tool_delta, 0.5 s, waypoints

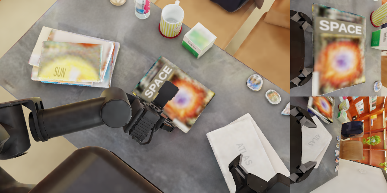R 316 763 10, 39 58 71, 87 2 -49, 107. L 43 910 178, 22 93 29, 79 0 -61, 107. Camera 907, 0 97 26, 100 0 0

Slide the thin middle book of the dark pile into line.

L509500501500501499500
